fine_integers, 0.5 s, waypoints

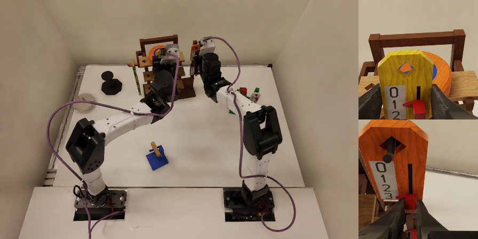R 558 -99 261, 97 20 -15, 20 -98 0, 8. L 449 48 378, 97 17 16, 18 -98 -6, 40. Camera -166 -8 964, 50 -1 -86, 0 -100 1
55839,-9886,26067,-22811,-2295,-19536,800,44868,4820,37775,-19234,-1008,-22509,4009

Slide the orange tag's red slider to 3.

55839,-9886,26067,-22819,-2278,-19488,2968,44777,4781,37820,-19289,-947,-22481,3820
